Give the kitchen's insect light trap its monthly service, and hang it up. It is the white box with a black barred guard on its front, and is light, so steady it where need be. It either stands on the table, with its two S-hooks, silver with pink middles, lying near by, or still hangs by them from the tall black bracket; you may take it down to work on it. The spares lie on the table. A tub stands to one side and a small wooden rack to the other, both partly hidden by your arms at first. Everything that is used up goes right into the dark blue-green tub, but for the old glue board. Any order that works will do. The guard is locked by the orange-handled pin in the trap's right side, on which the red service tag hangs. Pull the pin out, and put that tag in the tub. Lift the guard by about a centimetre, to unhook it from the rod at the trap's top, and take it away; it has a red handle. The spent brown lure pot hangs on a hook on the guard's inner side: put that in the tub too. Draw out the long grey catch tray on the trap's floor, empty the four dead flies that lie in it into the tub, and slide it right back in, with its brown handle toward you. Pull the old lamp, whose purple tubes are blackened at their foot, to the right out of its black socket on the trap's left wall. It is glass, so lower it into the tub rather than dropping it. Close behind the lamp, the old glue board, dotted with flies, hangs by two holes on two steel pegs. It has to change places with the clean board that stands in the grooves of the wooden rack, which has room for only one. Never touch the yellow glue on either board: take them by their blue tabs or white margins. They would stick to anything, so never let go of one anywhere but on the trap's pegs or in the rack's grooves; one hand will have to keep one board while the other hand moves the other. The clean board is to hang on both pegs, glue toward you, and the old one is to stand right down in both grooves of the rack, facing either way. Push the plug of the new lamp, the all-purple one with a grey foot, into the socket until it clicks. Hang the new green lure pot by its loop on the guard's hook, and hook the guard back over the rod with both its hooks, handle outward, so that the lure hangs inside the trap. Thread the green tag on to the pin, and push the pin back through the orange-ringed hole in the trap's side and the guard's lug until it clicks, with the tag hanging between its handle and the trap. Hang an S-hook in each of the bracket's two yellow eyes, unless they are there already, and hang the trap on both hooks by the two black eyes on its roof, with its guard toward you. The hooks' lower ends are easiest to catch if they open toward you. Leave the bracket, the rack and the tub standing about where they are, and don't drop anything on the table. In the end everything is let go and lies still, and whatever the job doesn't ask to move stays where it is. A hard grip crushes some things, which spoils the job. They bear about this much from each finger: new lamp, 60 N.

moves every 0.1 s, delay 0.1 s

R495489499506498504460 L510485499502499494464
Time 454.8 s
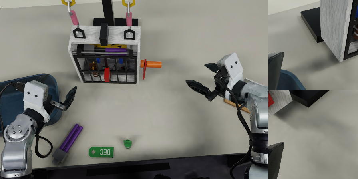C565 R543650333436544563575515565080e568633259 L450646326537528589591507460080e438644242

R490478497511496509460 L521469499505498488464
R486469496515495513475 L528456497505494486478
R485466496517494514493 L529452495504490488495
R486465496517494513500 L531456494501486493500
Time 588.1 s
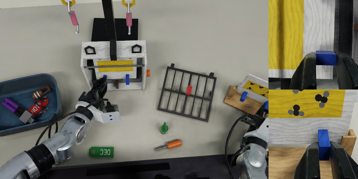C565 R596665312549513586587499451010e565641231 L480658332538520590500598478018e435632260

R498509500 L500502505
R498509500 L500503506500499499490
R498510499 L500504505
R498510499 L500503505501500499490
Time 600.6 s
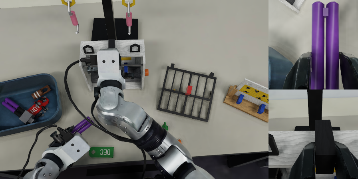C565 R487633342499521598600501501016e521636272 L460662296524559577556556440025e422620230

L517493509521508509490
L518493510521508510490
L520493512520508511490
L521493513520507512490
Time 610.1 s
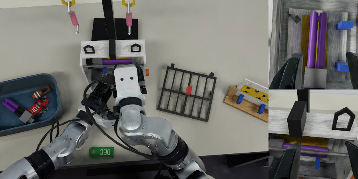C565 R496632330490525596599495512044e531642268 L484652328547506588504600492041e434634257

R526511493496487494500 L510503489488501494500
R525511493496486495500 L512503488487501493500
R528513494495484494500 L513505487486501493500
R528512495496487494500 L512504488488501493500
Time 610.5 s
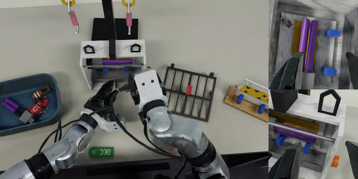C565 R506636328476531592595488529044e545642266 L487654324548515586510597477041e433634255

R525511494496486495500 L512504488487501493500
R528513495495485495500 L514505486484501492500
R527509497497489496500 L513504488487502493500
R527509499497488496500 L513504487486502493500
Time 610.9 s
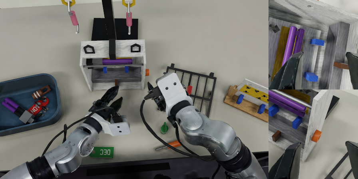C565 R516642325462539584587483547044e562637260 L491655320550525583518591462041e433635255

R532512499497486494500 L515505484484502492500
R529508502498491494500 L513504487488501493500
R526508502498490494500 L513504486487501493500
R529512502497487492500 L515506484484502492500
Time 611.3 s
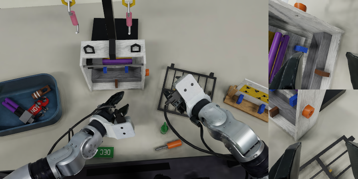C565 R524647324452546574577481561044e572630255 L494657317553534578525581448041e434636254

R535517503496485488500 L519506481480502490500
R531518503495484488500 L519507480480502489500
R528518503494484487500 L518507479480502489500
R527516504493485486500 L518507479480502490500
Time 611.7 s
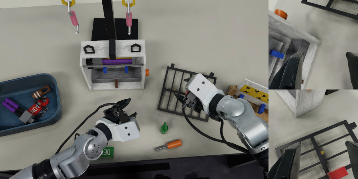C565 R532653324443557560559477577044e575623254 L500659311559543568533565431041e436638254

R527516504492486486500 L519506480480502490500
R528517503492486485500 L519506479479503490500
R530517502492487485500 L518507479479503490500
R531515501492487485500 L518506479480503490500e512512495
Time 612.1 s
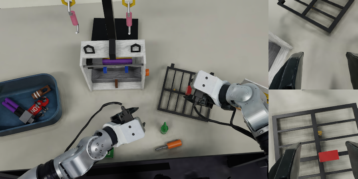C565 R539658325443570542538477590044e575620260 L505662305565551556538542418041e439641254

R522510500494492490500 L513504485486502493500e509510495
R512506500497497496500 L510504487488501494500
R505501501 L511504487488501494500
R503498503 L512505486487502494500
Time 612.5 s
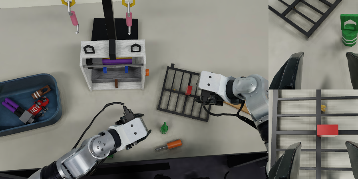C565 R545662324447579531525479595044e573619263 L509664301570554546540524412041e442643253

R503497503 L509503489491502496500
R502496503 L508503490493502496500
R501496503 L508502490493501496500
R501498502 L509503490492502496500
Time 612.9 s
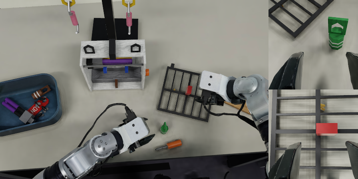C565 R545662324447579532526479594044e573619263 L511665298573555541541512410041e444645252

R501499501 L509502490492502496500
L509503489492502496500
L509502490493502496500
L507501492495502497500
